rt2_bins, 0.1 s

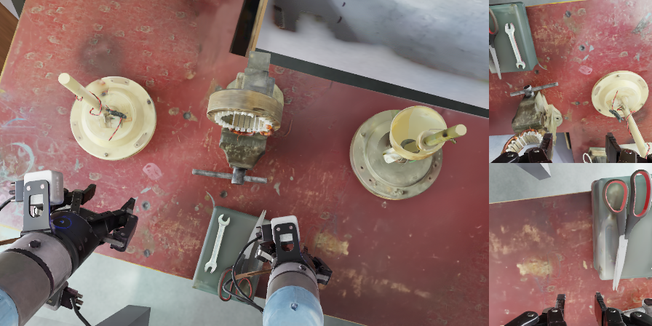R 357 -176 174, 29 -8 -95, 25 97 -1, 35. L 407 140 351, 51 -13 -85, 25 97 0, 61. Camera 374 -78 1058, 16 2 -99, 11 -99 0

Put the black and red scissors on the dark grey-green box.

0 128 128 128 128 128 128 153 124 141 127 128 129 133 76
